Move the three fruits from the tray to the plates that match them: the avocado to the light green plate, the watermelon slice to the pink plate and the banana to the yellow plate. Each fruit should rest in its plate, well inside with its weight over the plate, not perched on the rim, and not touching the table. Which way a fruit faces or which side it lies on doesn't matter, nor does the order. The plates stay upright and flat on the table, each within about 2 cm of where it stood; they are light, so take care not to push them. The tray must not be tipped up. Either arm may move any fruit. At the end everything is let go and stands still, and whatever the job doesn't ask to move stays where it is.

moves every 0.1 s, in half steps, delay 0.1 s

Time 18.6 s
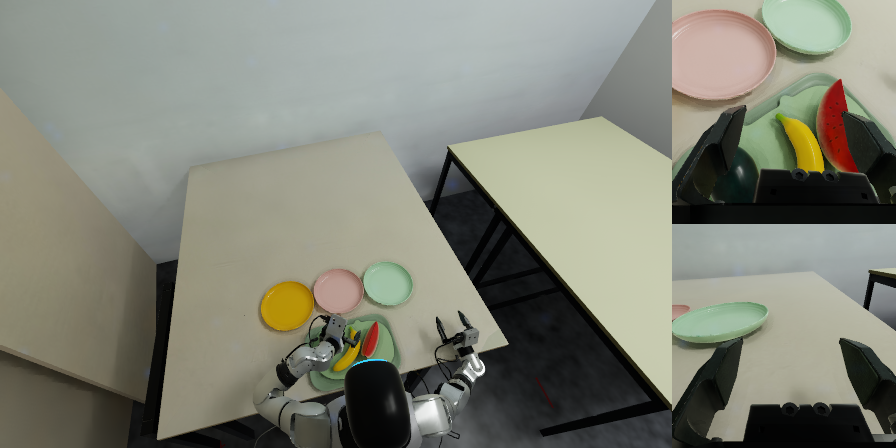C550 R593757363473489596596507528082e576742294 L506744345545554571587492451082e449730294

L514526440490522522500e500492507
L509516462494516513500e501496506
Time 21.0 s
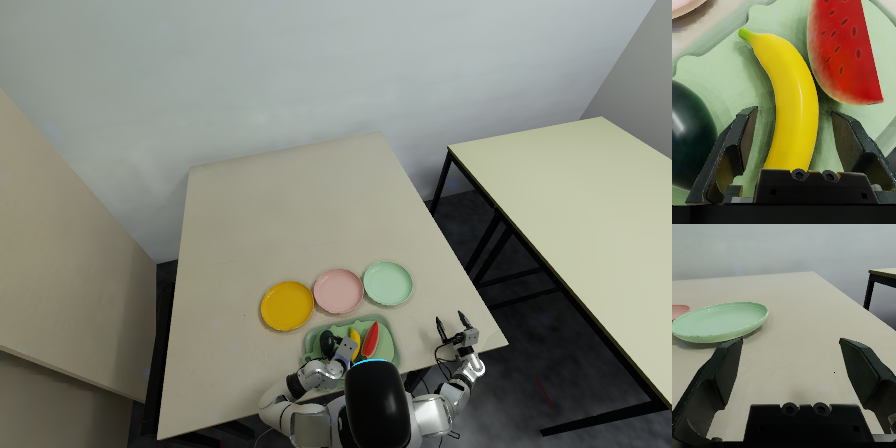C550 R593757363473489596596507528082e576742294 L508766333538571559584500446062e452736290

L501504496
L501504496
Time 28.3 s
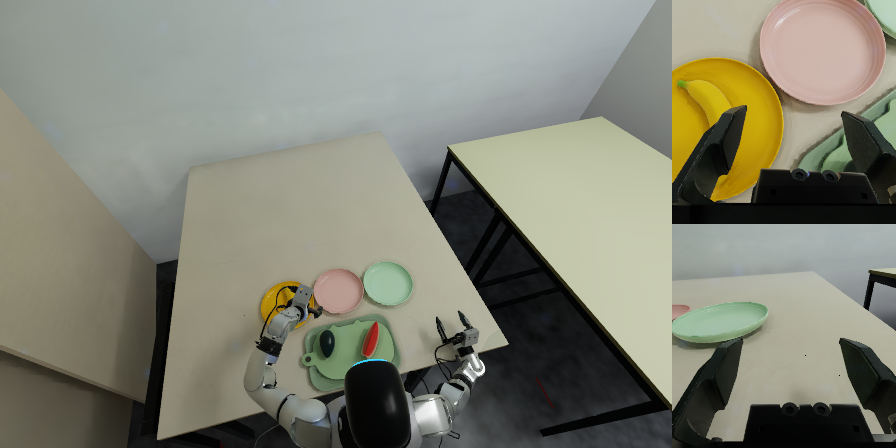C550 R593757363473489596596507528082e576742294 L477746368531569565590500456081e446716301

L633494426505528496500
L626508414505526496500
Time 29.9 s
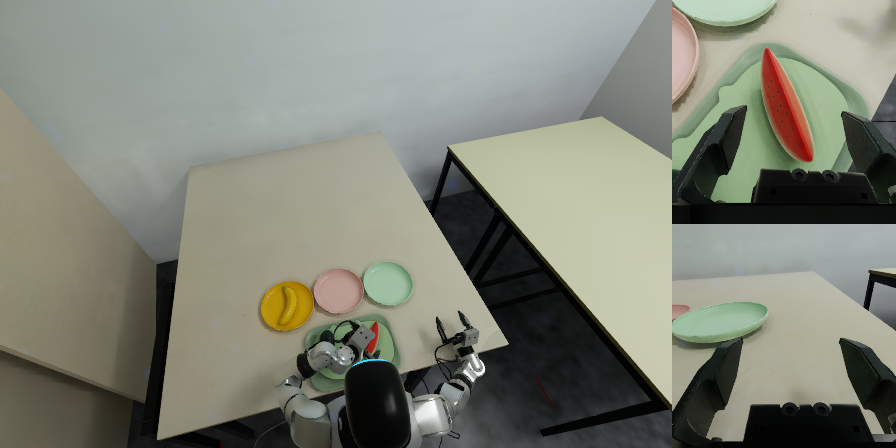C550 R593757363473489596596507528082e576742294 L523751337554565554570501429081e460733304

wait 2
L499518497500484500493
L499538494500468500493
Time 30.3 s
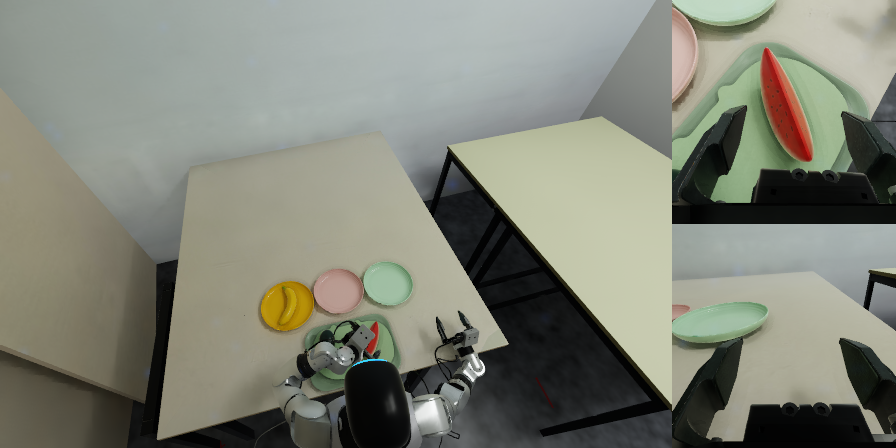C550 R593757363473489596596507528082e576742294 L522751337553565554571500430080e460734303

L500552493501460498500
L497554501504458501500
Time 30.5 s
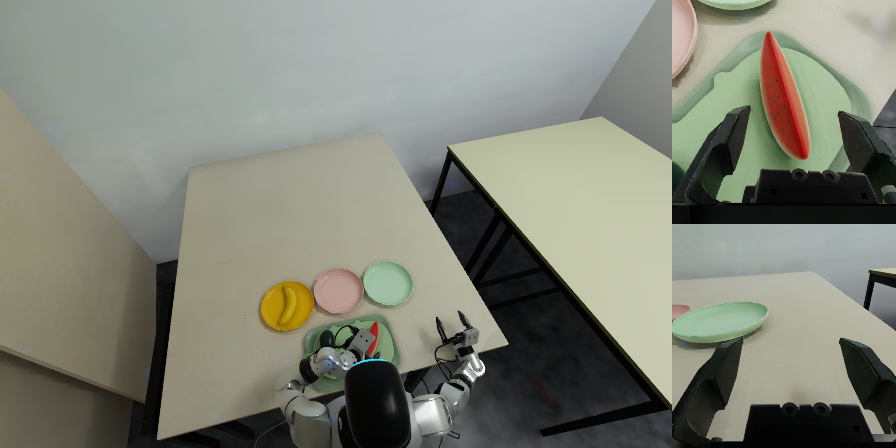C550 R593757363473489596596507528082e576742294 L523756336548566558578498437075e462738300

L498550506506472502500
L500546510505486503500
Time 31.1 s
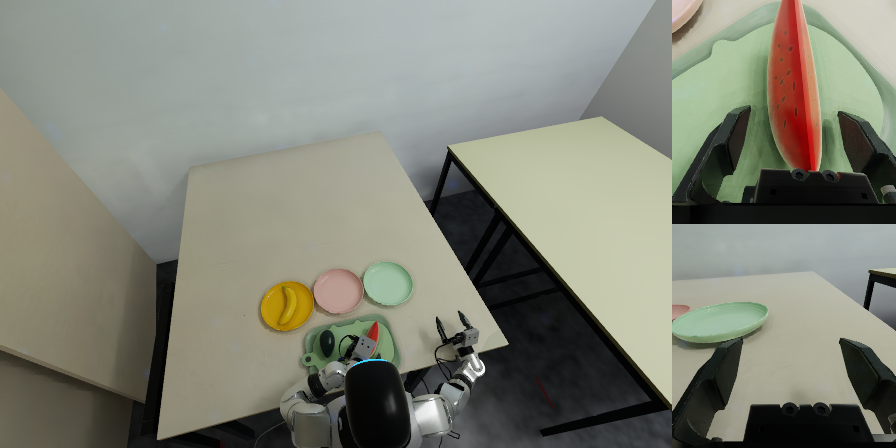C550 R593757363473489596596507528082e576742294 L522767337537565567588500452075e466744293

L504504498
L502502497
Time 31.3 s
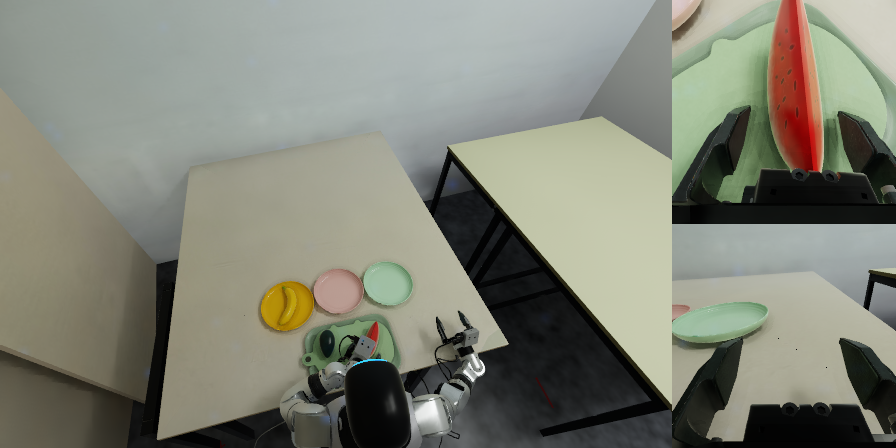C550 R593757363473489596596507528082e576742294 L522767337537564567588501452075e465744293

hold
L502500497
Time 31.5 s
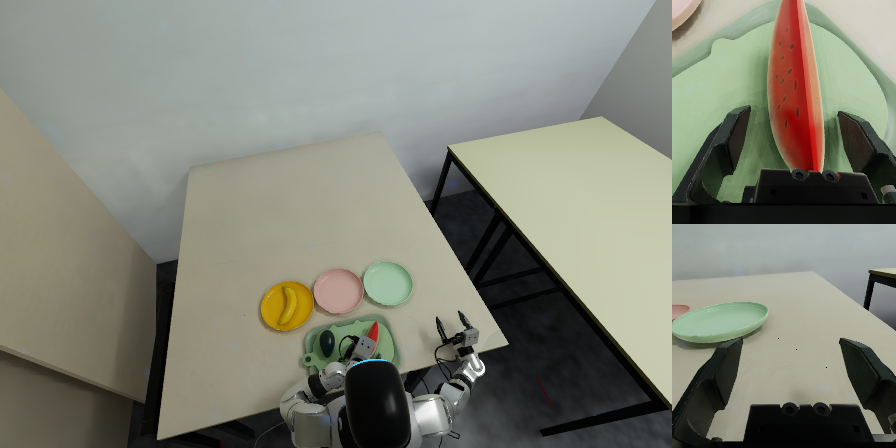C550 R593757363473489596596507528082e576742294 L522767337536565567588501452075e466744293

hold
hold
hold
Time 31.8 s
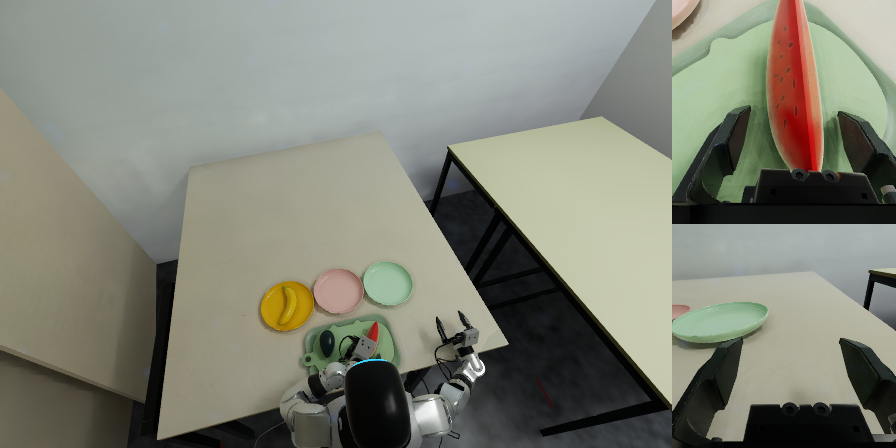C550 R593757363473489596596507528082e576742294 L523767337537564567587501451075e466744293

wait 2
L500500500500500500460
L500500500500500500460
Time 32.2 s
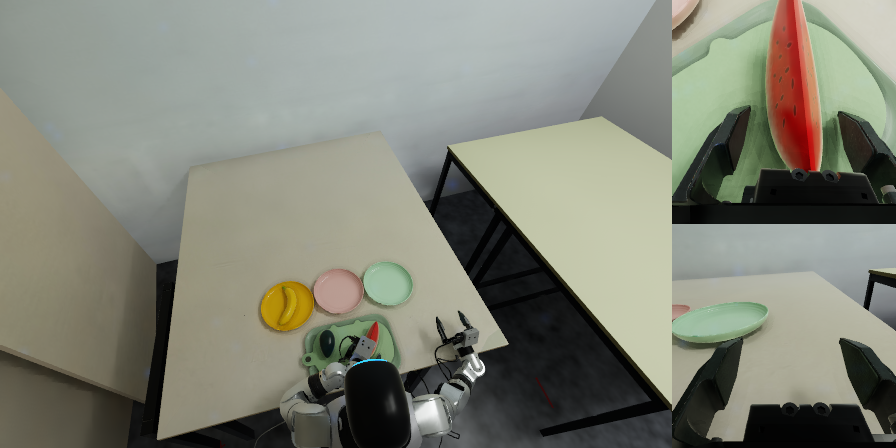C550 R593757363473489596596507528082e576742294 L523767337537564567587501451067e466744293

L500500500500500500460
L500500500500500500460
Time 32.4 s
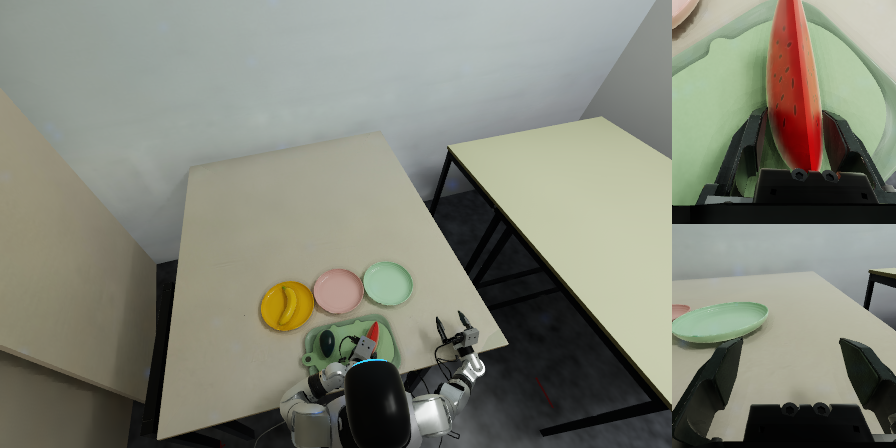C550 R593757363473489596596507528082e576742294 L523767337537564567587501451045e466744293

L500500500500500500460
L500500500500500500460
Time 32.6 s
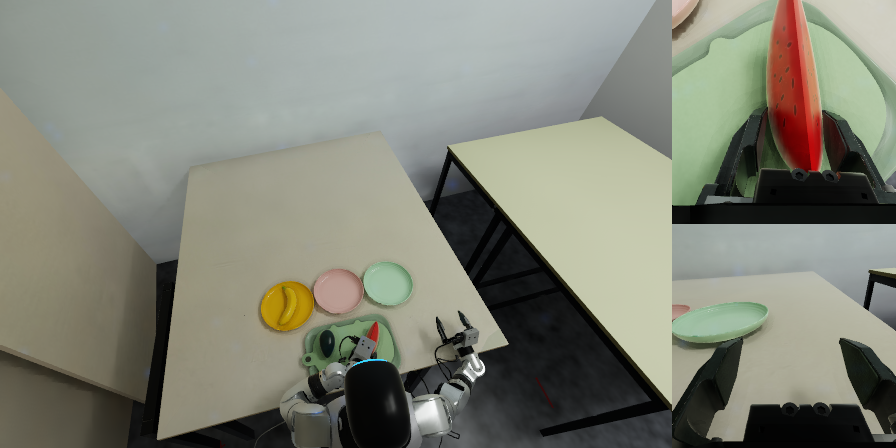C550 R593757363473489596596507528082e576742294 L523767337537564567587501451045e466744293

L502488501
L501474503
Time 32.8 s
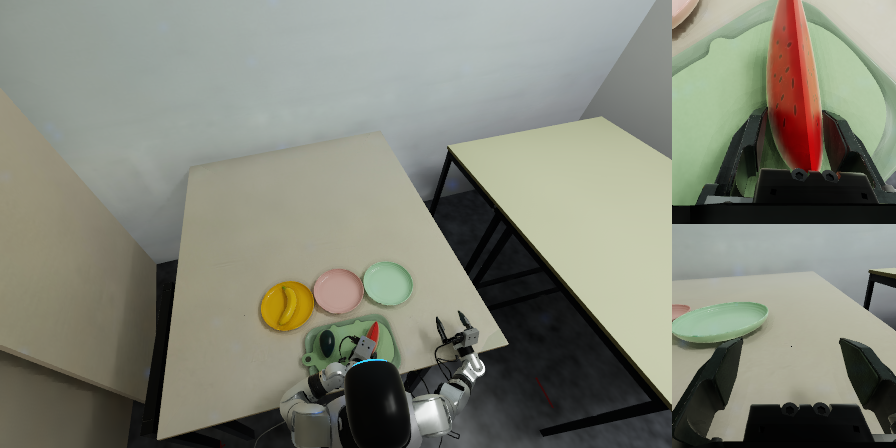C550 R593757363473489596596507528082e576742294 L523767337537564567587501451045e466744293

L495454514
L490442522
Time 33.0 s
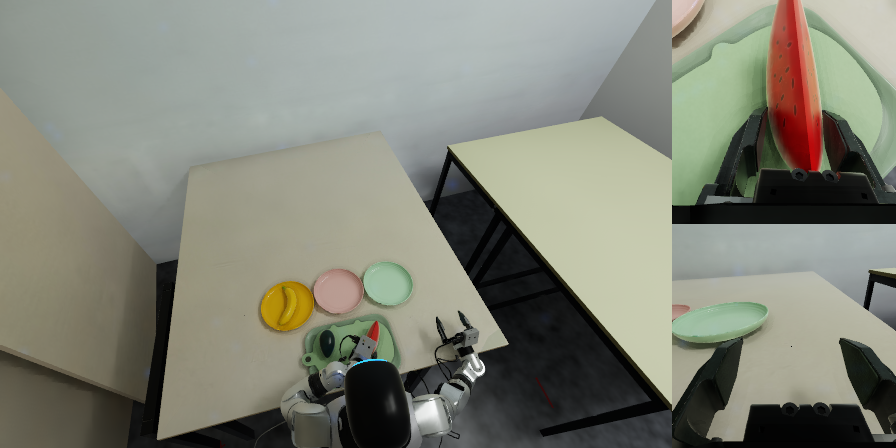C550 R593757363473489596596507528082e576742294 L523765337536564567587502451045e466743294

L488446528
L487452530
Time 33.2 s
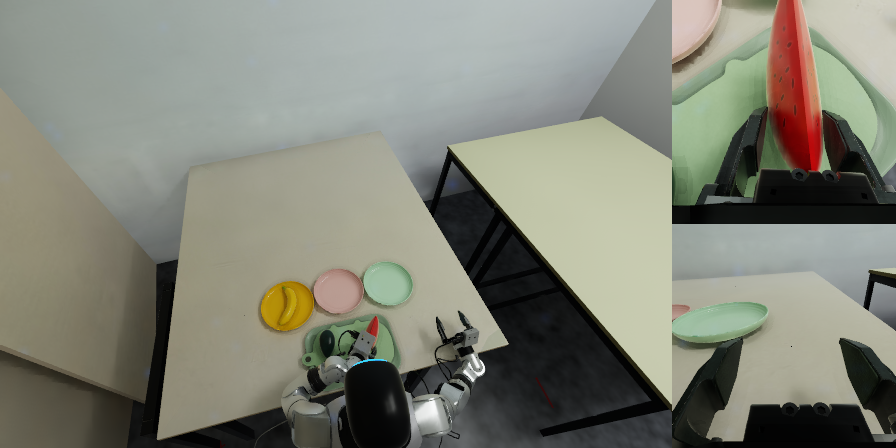C550 R593757363473489596596507528082e576742294 L522760340536564568587502451045e466742297

L491472520
L492488512
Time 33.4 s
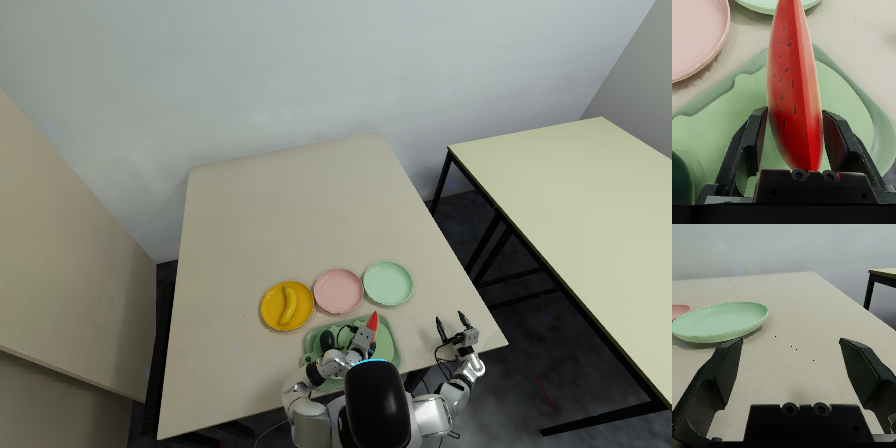C550 R593757363473489596596507528082e576742294 L521755342537564568587501451045e466740300

L494498505
L497498505
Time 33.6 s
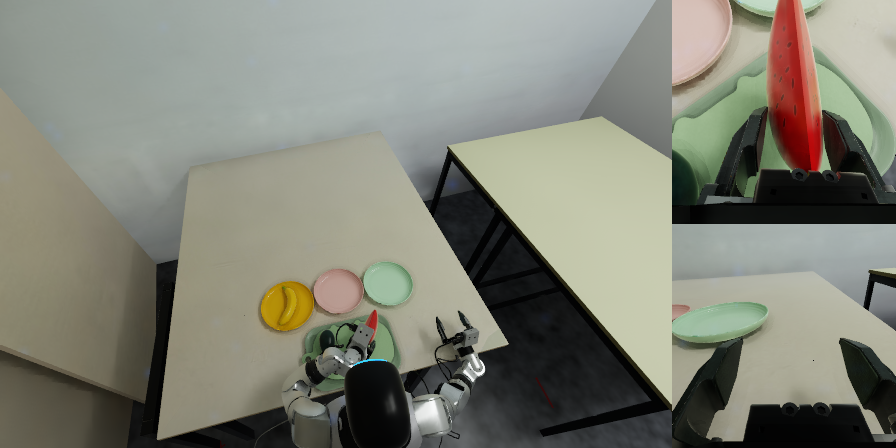C550 R593757363473489596596507528082e576742294 L521755342537564567587501451045e466739301

L497498505
L497498505
L497498505
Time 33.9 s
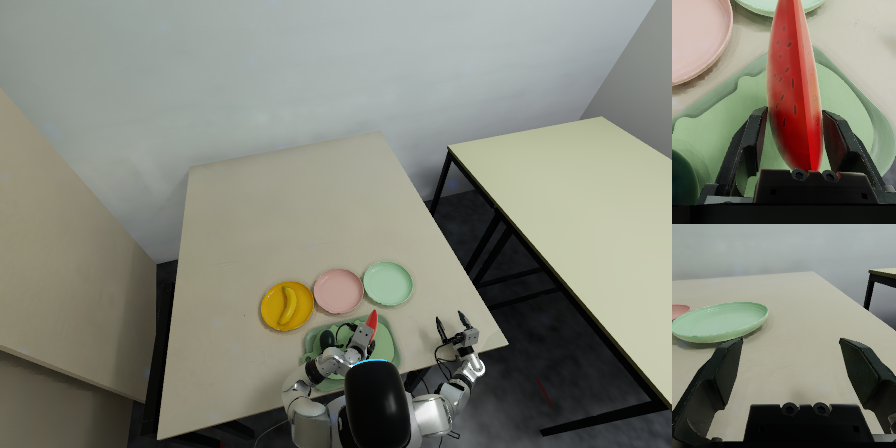C550 R593757363473489596596507528082e576742294 L521755343537564567587501451045e466739301

hold
hold
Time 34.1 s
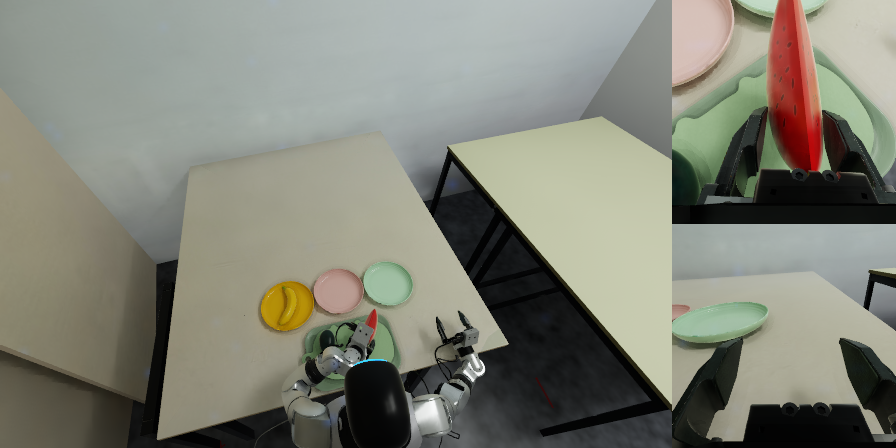C550 R593757363473489596596507528082e576742294 L521755343537564567587501451045e466739301

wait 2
L486502531500496500490
L471504565500492500490
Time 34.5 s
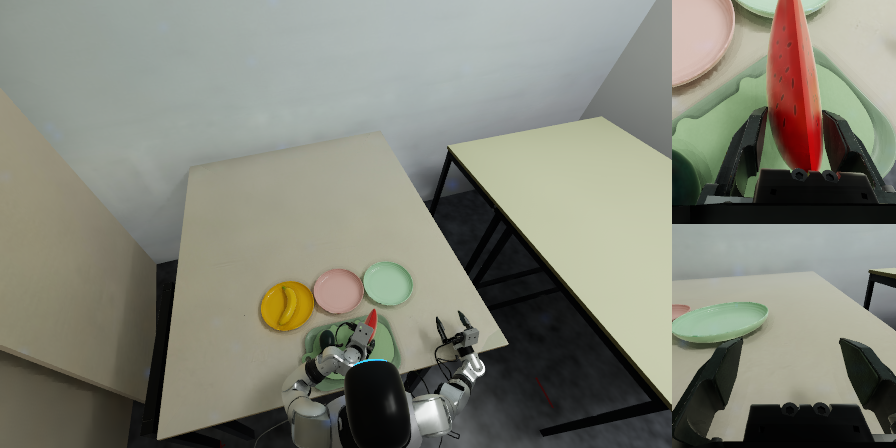C550 R593757363473489596596507528082e576742294 L521755343537564567587500451045e466739301

L454508604500488500490
L443510623500484500490
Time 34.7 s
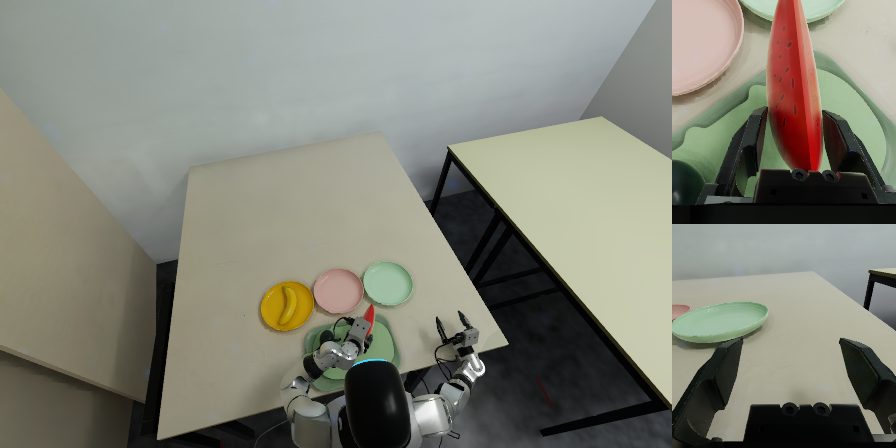C550 R593757363473489596596507528082e576742294 L518755349536565567588500452045e465737303

L433510634500482500490
L429510633501480498490
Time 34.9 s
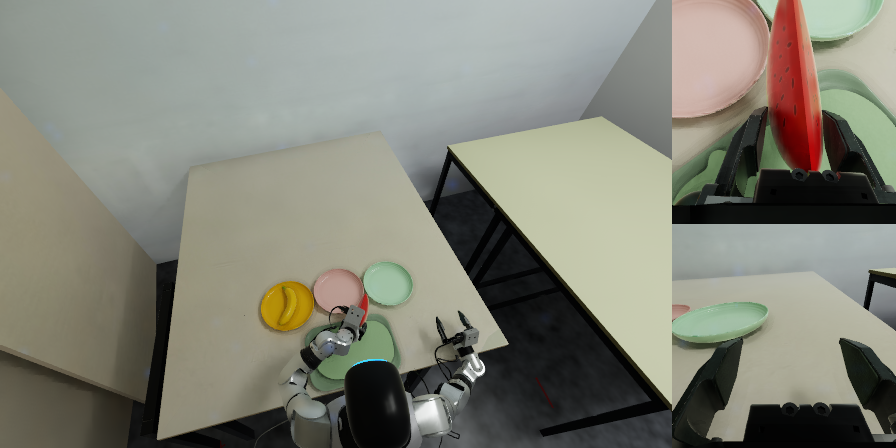C550 R593757363473489596596507528082e576742294 L514756360534565568590500456045e464733306

L419512626501478498490
L412514619502476501490
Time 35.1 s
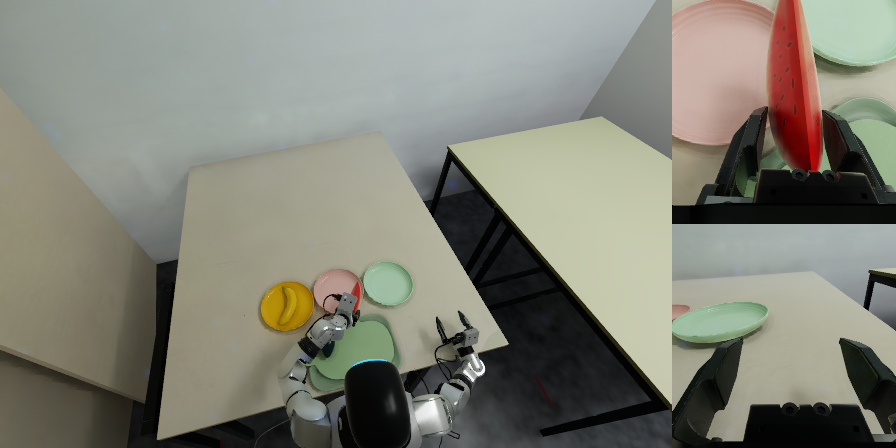C550 R593757363473489596596507528082e576742294 L508757372530565570592499461045e464729310

L431532591501482503490
L449548567501488503490
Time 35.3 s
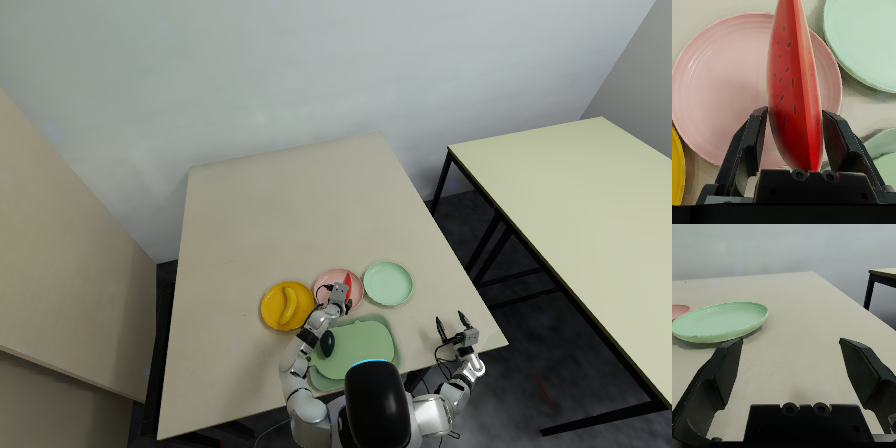C550 R593757363473489596596507528082e576742294 L501758382526565572595498467045e465725313

L470550540502494504490
L478540529504498505490
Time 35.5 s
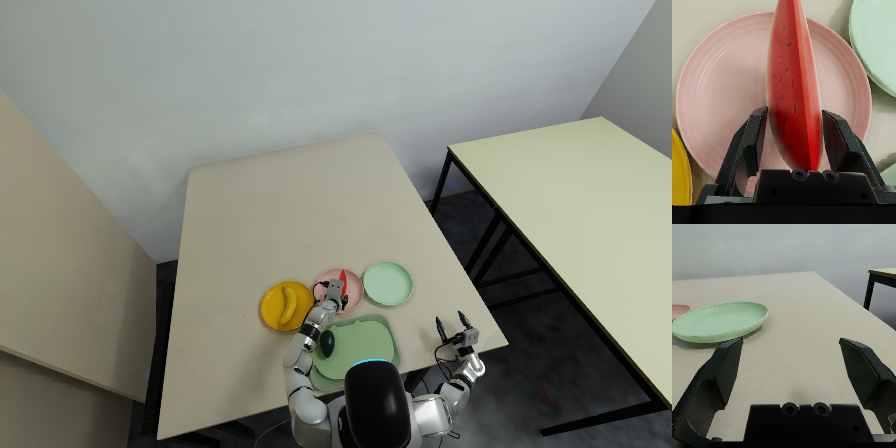C550 R593757363473489596596507528082e576742294 L498764386524566572596497470045e468724314

L488526518505500503490
L493516514505500503490
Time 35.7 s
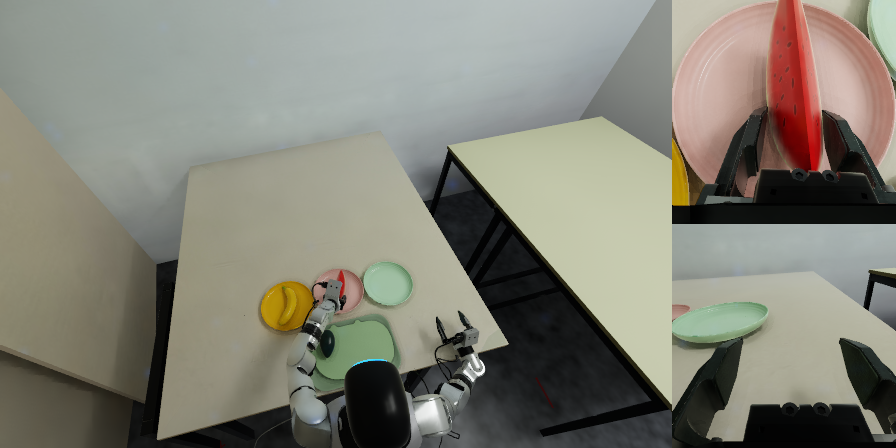C550 R593757363473489596596507528082e576742294 L497768388523566572596497471045e471725315

L495504511505500503490
L497498508504502505490
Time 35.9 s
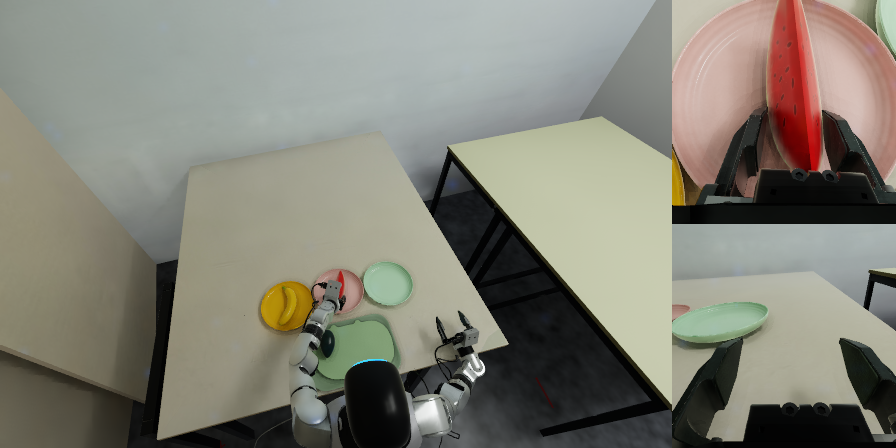C550 R593757363473489596596507528082e576742294 L496770388523565572596497472045e472725315

L498492506504502505490
L501492506
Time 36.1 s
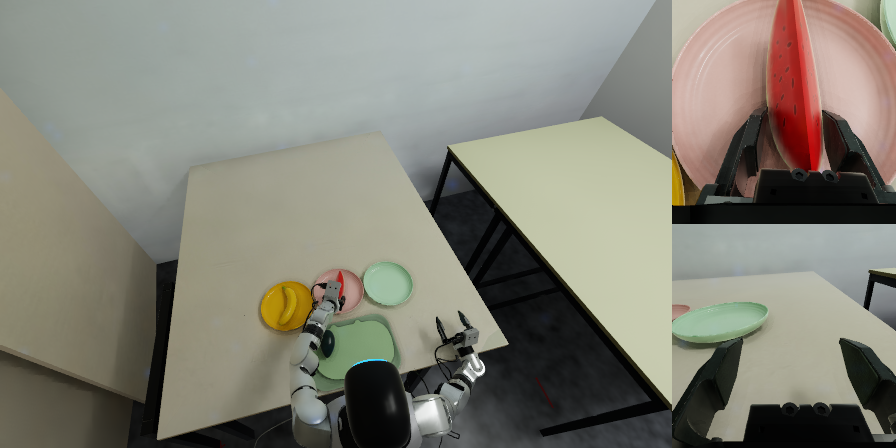C550 R593757363473489596596507528082e576742294 L496770389523565572596498472045e472725315

L501492506
L501492506
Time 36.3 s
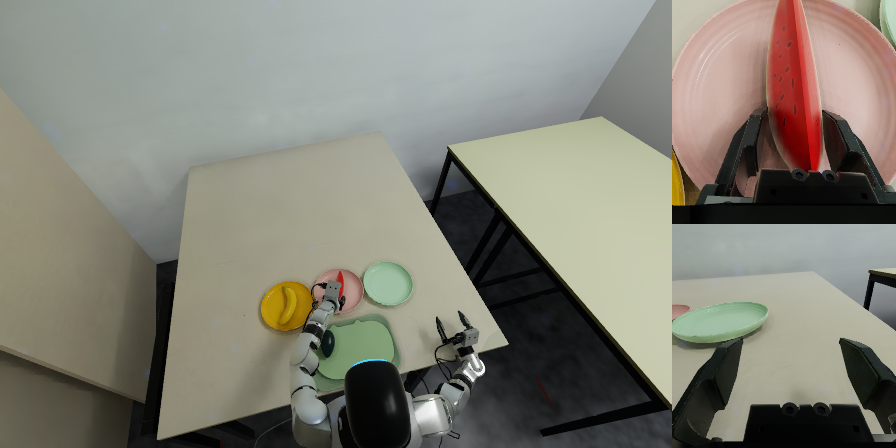C550 R593757363473489596596507528082e576742294 L496770389523565572596498472045e473725315

L499494504
L501496503
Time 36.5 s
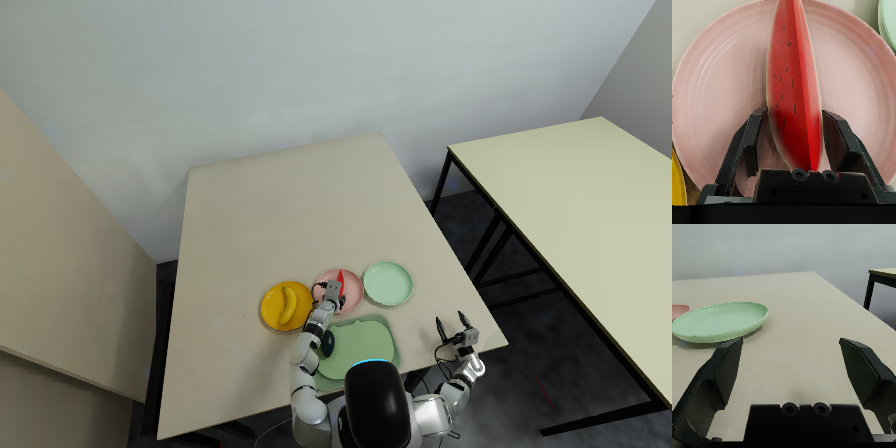C550 R593757363473489596596507528082e576742294 L496769389522565573596499471045e473724316

hold
hold
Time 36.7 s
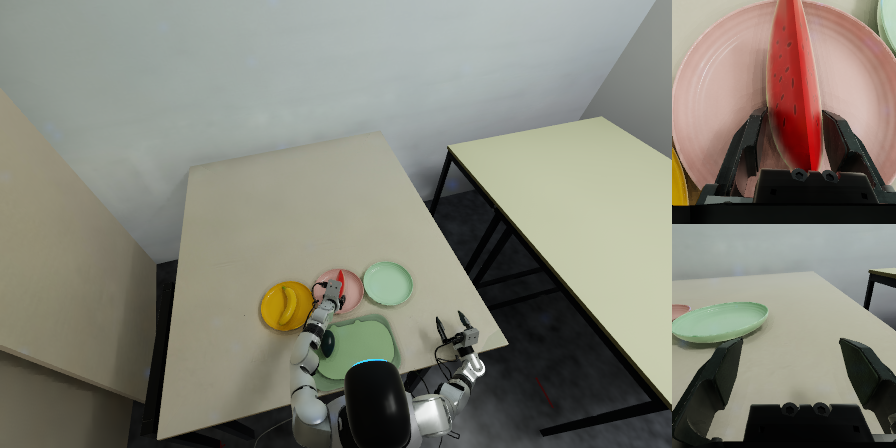C550 R593757363473489596596507528082e576742294 L496769389522565573596500471045e473724316

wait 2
L500500500500500500537
L500498500500500500537
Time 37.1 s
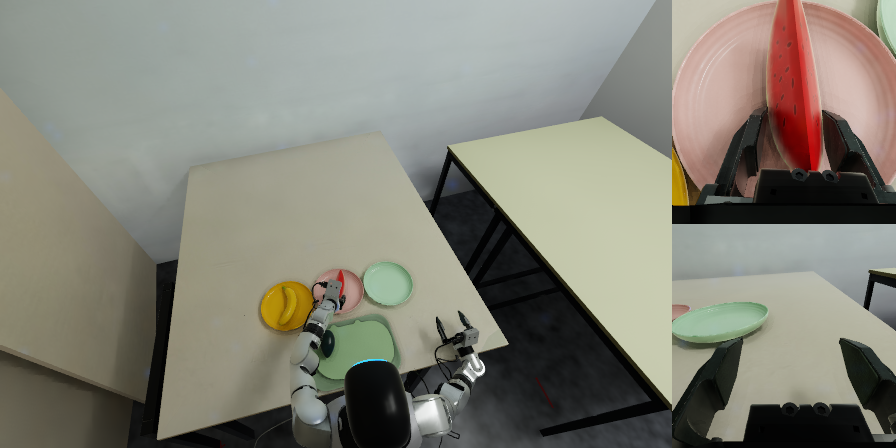C550 R593757363473489596596507528082e576742294 L496769389522565573596500471048e473724316

L500498500500500500530
L498500499500500500511
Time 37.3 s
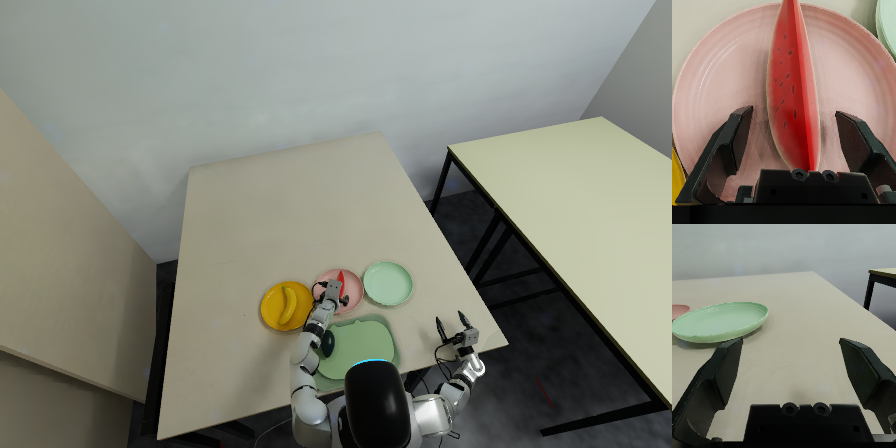C550 R593757363473489596596507528082e576742294 L496769389523564573596500471080e473724316

L497466493
L495432487
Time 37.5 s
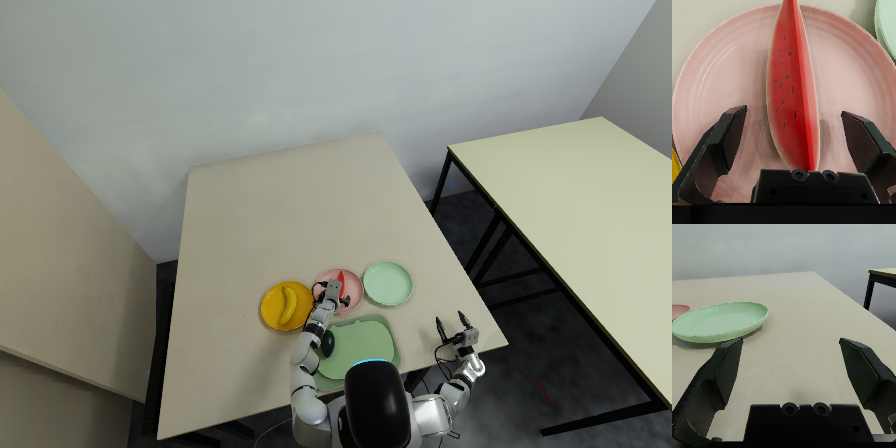C550 R593757363473489596596507528082e576742294 L496768390522564574596501471081e472724316

L476404467499498497500
L463394451501498496500
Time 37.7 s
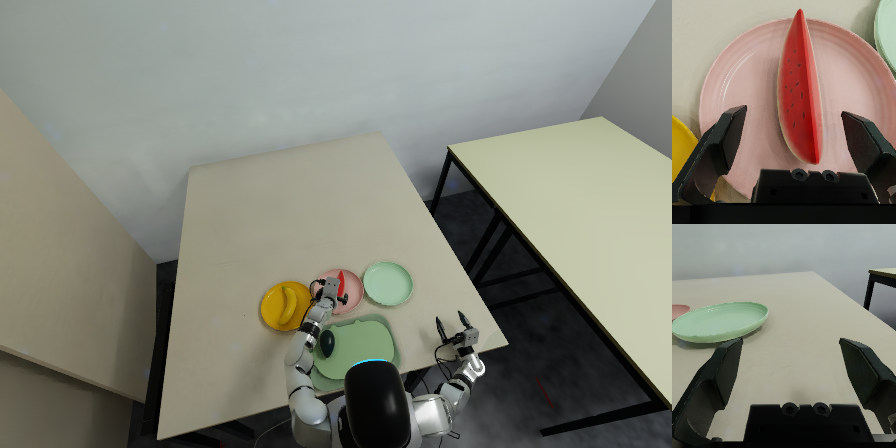C550 R593757363473489596596507528082e576742294 L493762389520564574596503472081e467723315

L426420442507488493500
L401456440513478492500
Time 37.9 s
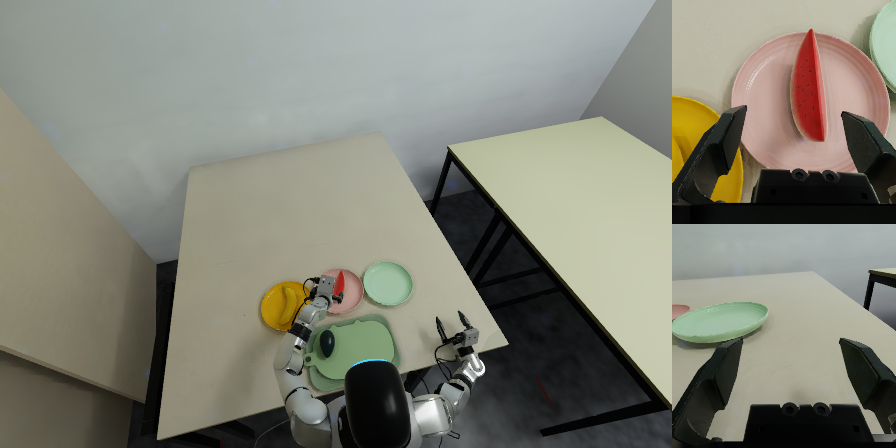C550 R593757363473489596596507528082e576742294 L487753385518563575597503475081e460722311

L380470445517472492500
L375462456522472493500
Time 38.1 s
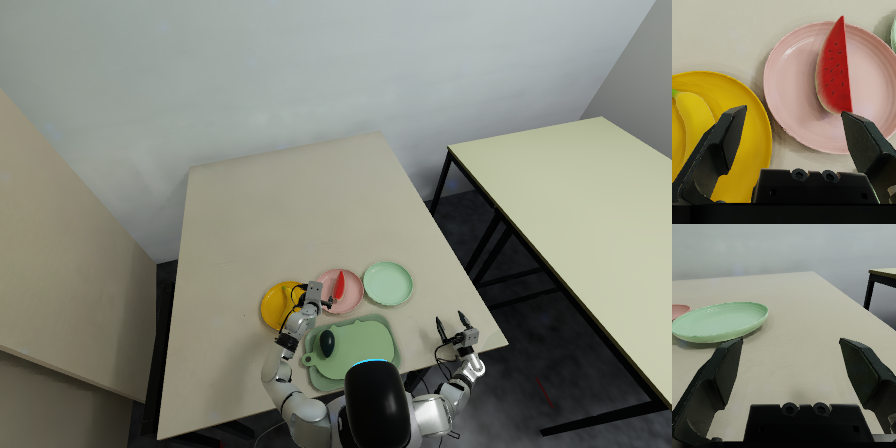C550 R593757363473489596596507528082e576742294 L476752378512562578598503482081e452723305

L369460457523472494500
L365464457523472494500
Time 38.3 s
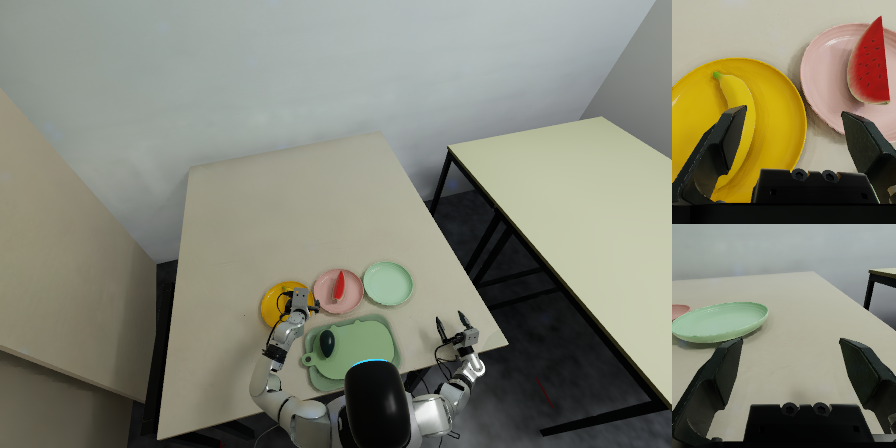C550 R593757363473489596596507528082e576742294 L464750374505558581600504492081e446723296

L368464459523472494500
L368460463525472495500
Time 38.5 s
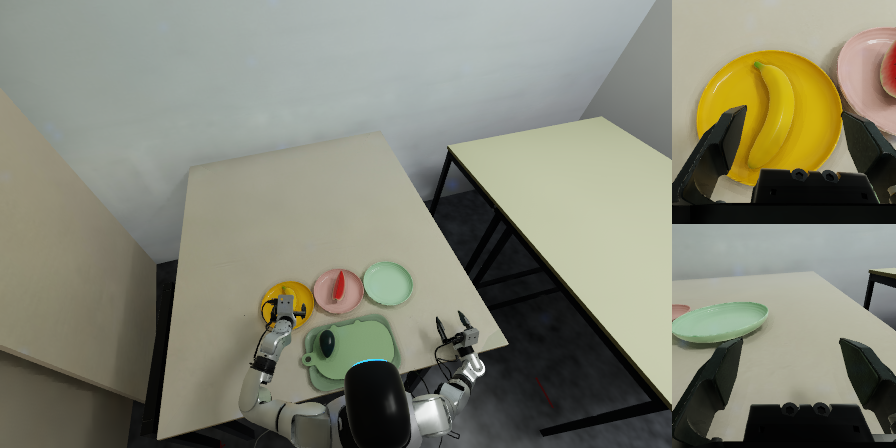C550 R593757363473489596596507528082e576742294 L452749369498554584600504500081e442722288

L388464470522476496500
L400466476519478496500
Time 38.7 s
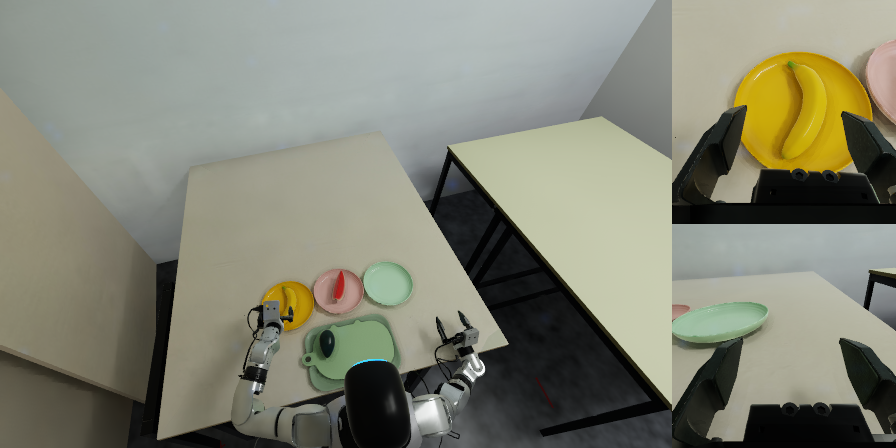C550 R593757363473489596596507528082e576742294 L439747364490549587599502510081e439720281

L439474487514486497500
L465480495508492498500
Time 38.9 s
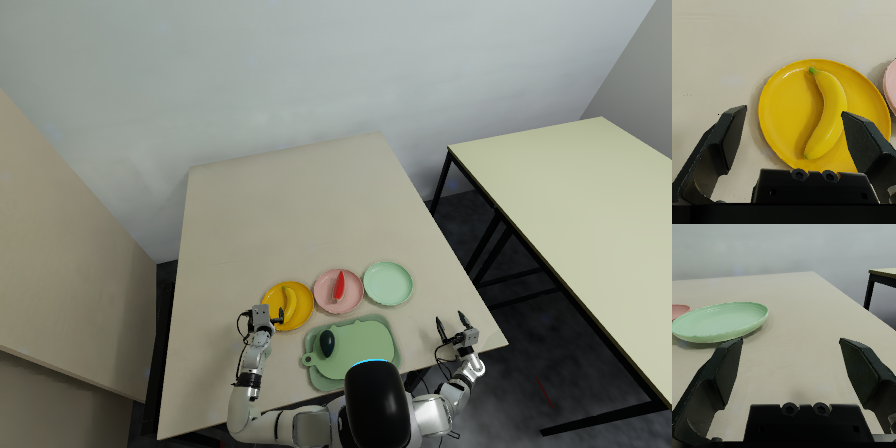C550 R593757363473489596596507528082e576742294 L434746363488546588599501513081e438720279

L484486499
L485492497
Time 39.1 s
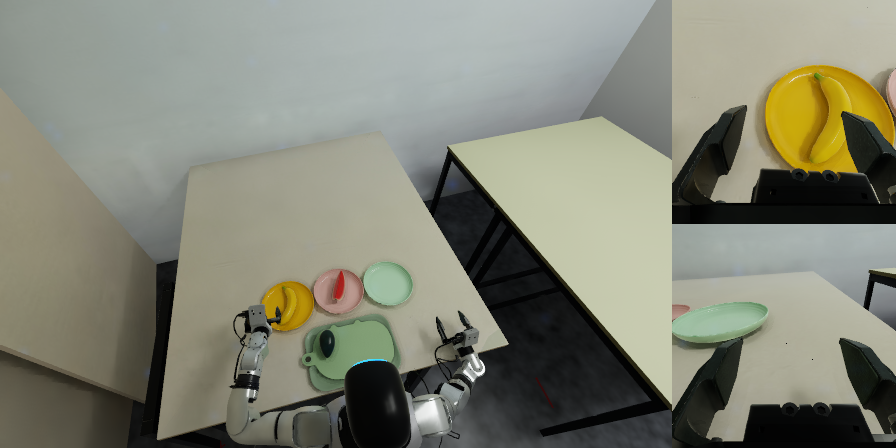C550 R593757363473489596596507528082e576742294 L433745363487544589599500514081e438719278

L485492497
L486492495
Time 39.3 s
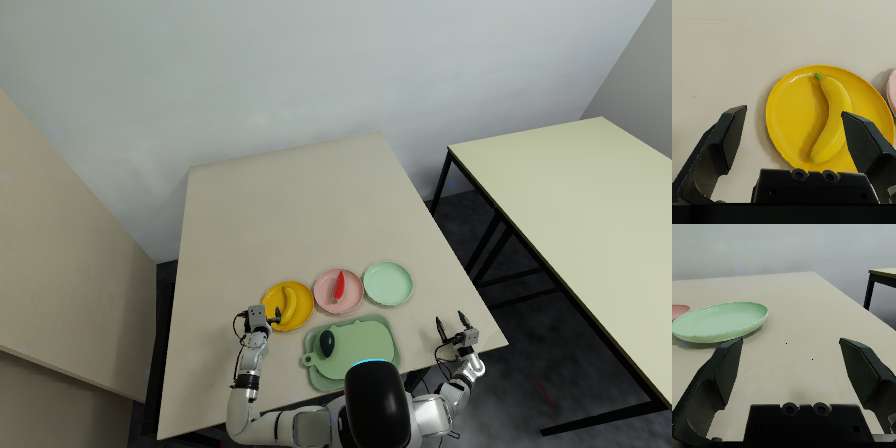C550 R593757363473489596596507528082e576742294 L432744363487544589599500515081e438719278

L491496496
L494498498
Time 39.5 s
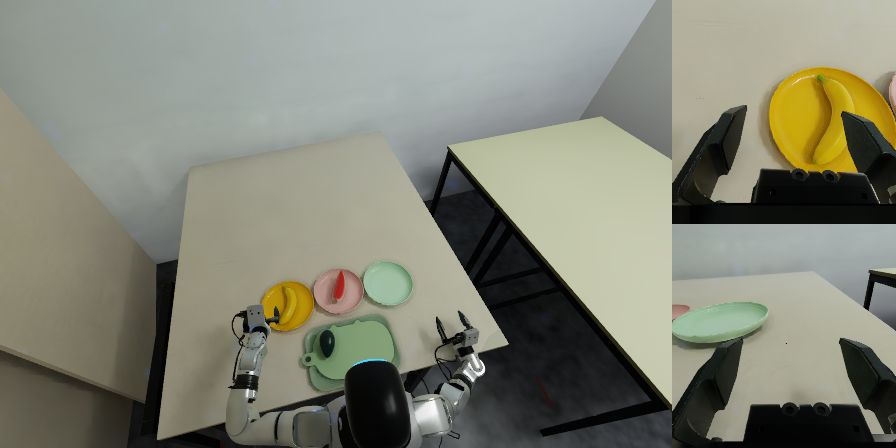C550 R593757363473489596596507528082e576742294 L432744363486544589599500515081e438719278

hold
hold
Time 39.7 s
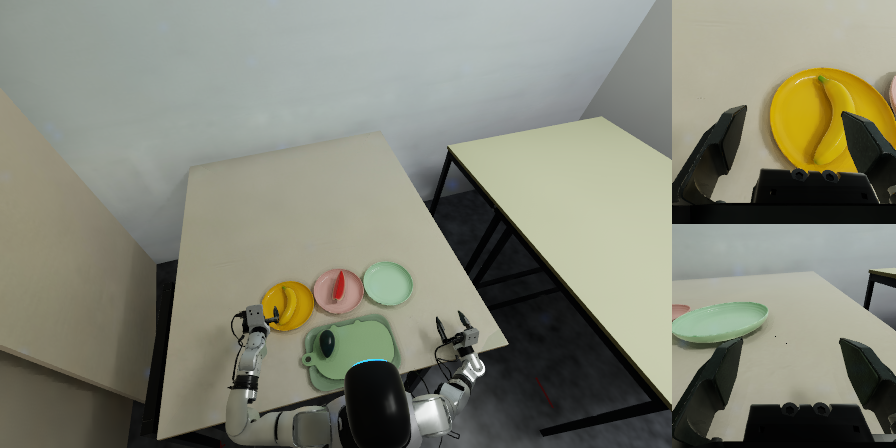C550 R593757363473489596596507528082e576742294 L431744363486544589599500516081e438719277

hold
hold
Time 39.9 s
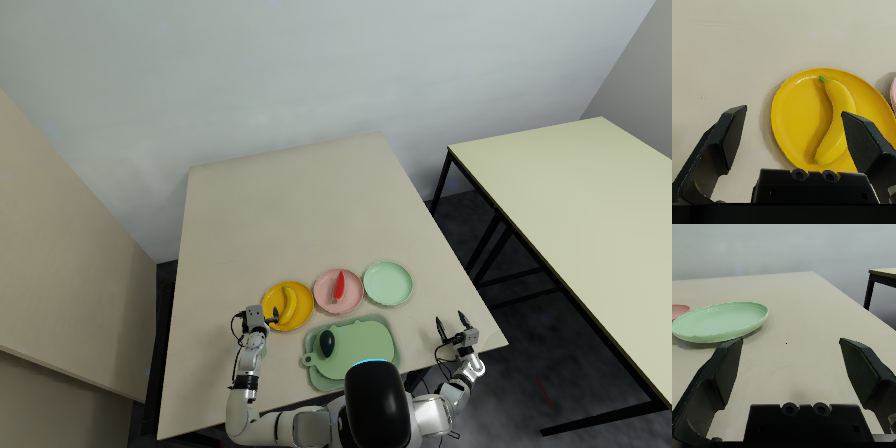C550 R593757363473489596596507528082e576742294 L431744363486544589599500516081e438719277

R499498502e500500500
R498496506502502501500e499500502
R497492515502502504500e497500505
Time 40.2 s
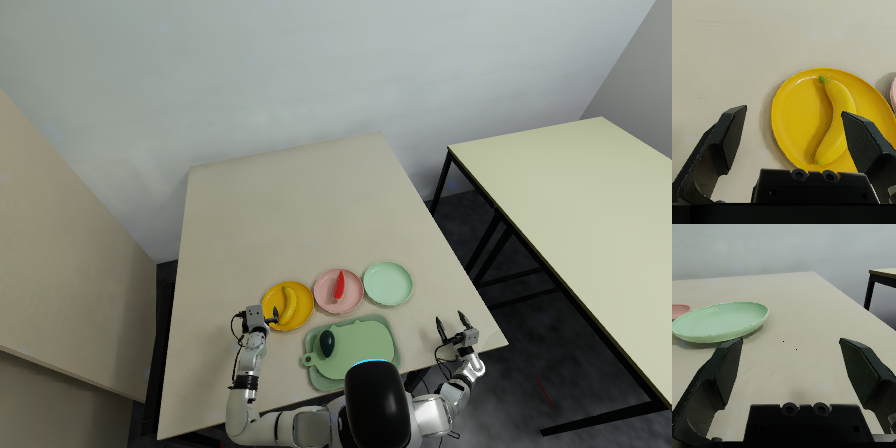C550 R593756363472489595596506528082e576742294 L431744363486544589599500516081e438719277

R496486524503504507500e494500508
R493482532504506508500e494502508
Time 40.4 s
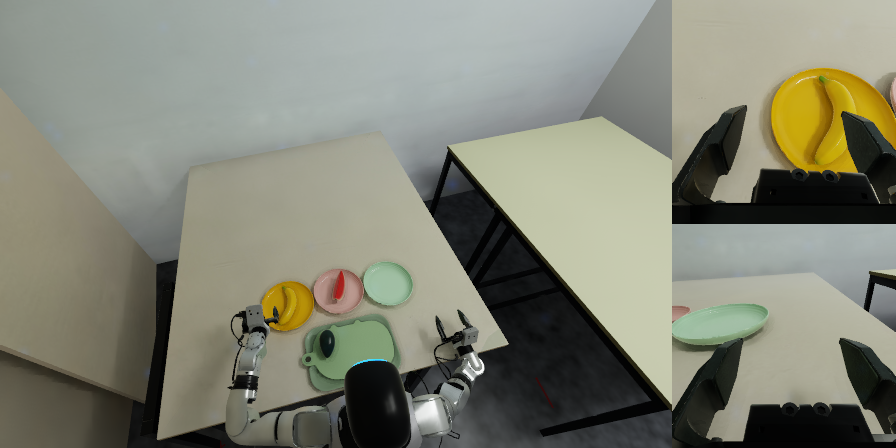C550 R592756364473488596596507528082e576742294 L431744363486544589599500516081e438719277

R487476537506506509500e492502509
R483470546507508512500e490502510
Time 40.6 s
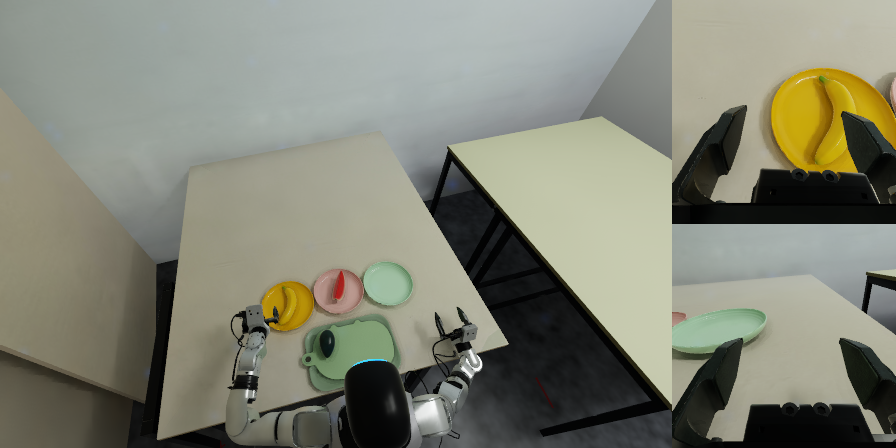C550 R592754367475487596596509526082e575742295 L431744363486544589599500516081e438719277

R478466550506508516500e489502512
R470464555505506518500e488502514
